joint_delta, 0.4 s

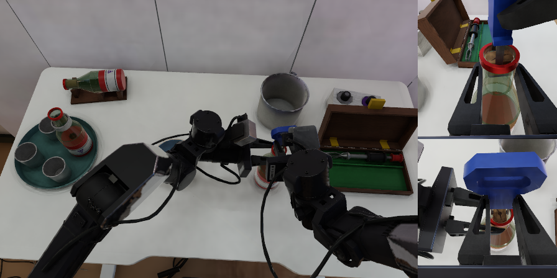R joints 38 101 -33 -38 -26 14, 355 -149 218, 90 13 -42, 15 -99 1, 23. L joints -41 148 -82 -56 -46 7, 364 -143 156, 4 -99 -14, -100 -4 0, 32. Camera 52 -4 790, 48 2 -88, 4 -100 0

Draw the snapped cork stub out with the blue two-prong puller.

R499533537439504499477 L500502502499501499468
